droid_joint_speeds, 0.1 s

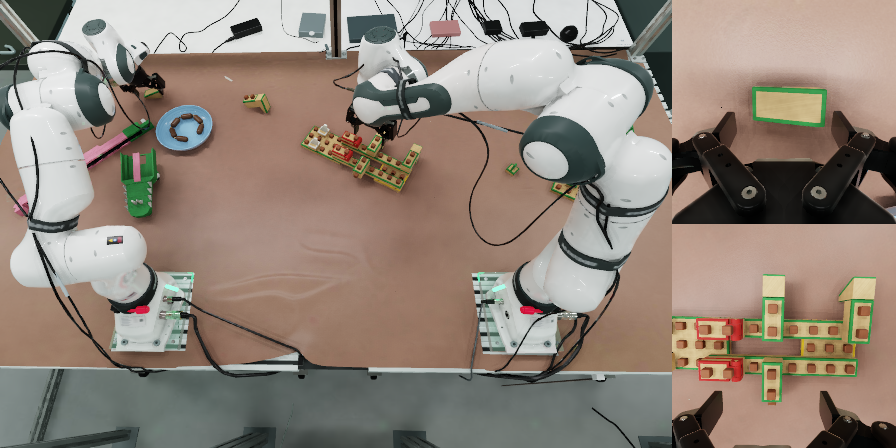R joints 55 18 -13 -112 6 129 68, 440 -107 168, 0 0 -100, -48 -88 0, 88. L joints 12 53 2 -80 -5 145 8, 768 698 21, 23 3 -97, 12 -99 -1, 87. Camera -268 -27 1087, 42 2 -91, 0 -100 -2

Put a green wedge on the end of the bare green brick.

[0.00, 0.00, 0.00, 0.00, 0.00, 0.00, 0.00, 0.01, -0.02, 0.00, 0.02, 0.02, 0.02, -0.06, -0.02, 0.01]
